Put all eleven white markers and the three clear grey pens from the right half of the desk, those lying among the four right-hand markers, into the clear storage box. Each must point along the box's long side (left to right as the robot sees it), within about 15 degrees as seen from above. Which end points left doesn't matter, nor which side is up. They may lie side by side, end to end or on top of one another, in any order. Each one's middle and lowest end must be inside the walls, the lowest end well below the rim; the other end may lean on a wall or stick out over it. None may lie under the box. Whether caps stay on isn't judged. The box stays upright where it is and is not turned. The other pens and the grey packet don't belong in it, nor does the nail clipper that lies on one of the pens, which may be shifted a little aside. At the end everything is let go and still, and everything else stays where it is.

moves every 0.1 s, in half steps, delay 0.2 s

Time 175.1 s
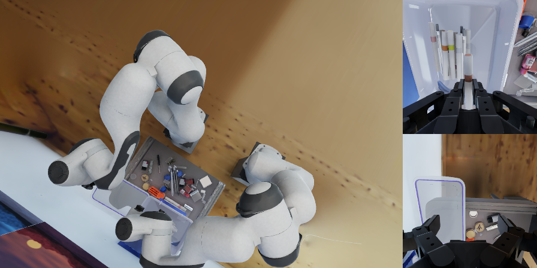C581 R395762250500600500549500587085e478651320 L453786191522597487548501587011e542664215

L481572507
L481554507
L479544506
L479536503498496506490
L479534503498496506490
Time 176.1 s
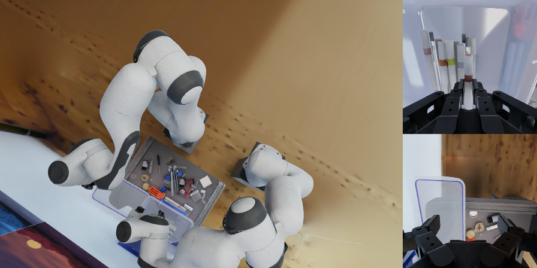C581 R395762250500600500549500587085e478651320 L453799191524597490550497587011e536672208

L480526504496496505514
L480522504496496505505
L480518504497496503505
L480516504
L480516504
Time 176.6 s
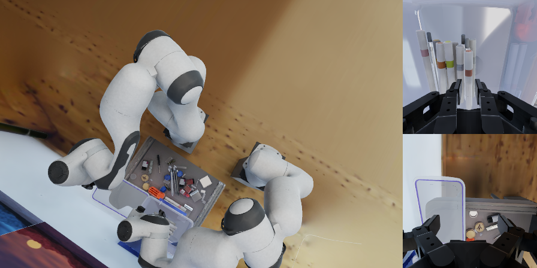C581 R395762250500600500549500587085e478651320 L453801191524596489549497587017e535673207

L485516505
L490512505
L496506502
hold
L501496496
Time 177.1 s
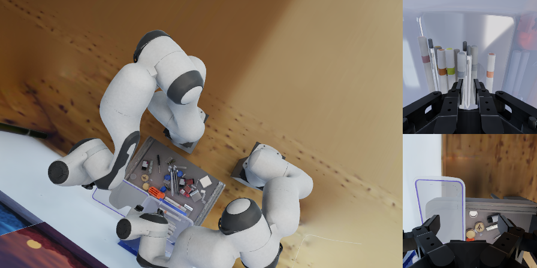C581 R395762250500600500549500587085e478651320 L450804192523597489548498588016e534674207

L500496497
L501496498
L503498500
L503498500
L504498501
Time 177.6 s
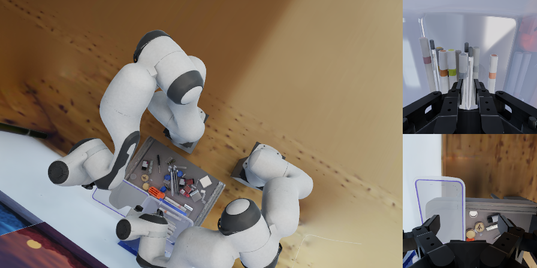C581 R395762250500600500549500587085e478651320 L450803191523597489548498588016e534673207

L504498501
L504498501
L504498501
L504498501
L504498501
L504498501
L504498501
L504498501
L504498501
L504486501
L503474500500502500500
L503440500500506500500
L503410500500510500500
L516382509496512505500
L530366521492512506500
L555398543481508513500
L575434560473504516500
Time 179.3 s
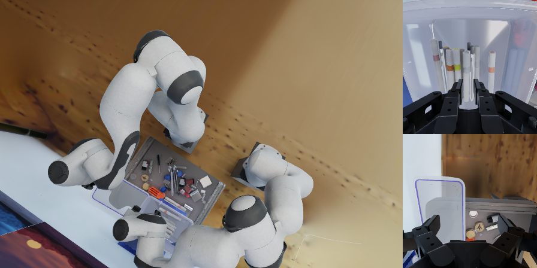C581 R395762250500600500549500587085e478651320 L448791192519597486552502585016e538668212

L570470556477500514500
L579490561474496517500
L576494559473494522500
L558494543476494519500
L563496544470496522500
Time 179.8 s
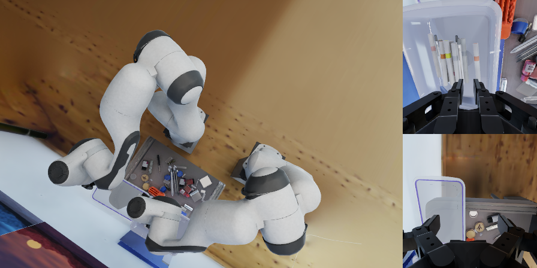C581 R395762250500600500549500587085e478651320 L457784203508596472553520582016e548656230

L561498545466498524500
L548496539472498520500
L549516538474500520500
L543528530475502523500
L537540527477504523500
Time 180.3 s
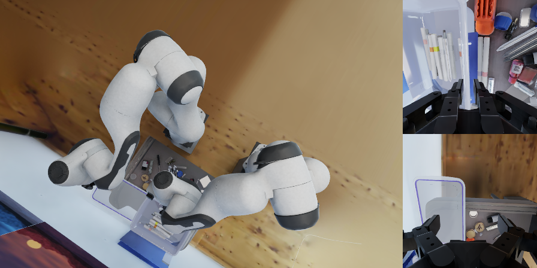C581 R395762250500600500549500587085e478651320 L467787211496590457550539577016e554652244

L528550522484502518500
L515548513490500515500
L502546507494498510500
L495544503496498507500
L490542502500496506500
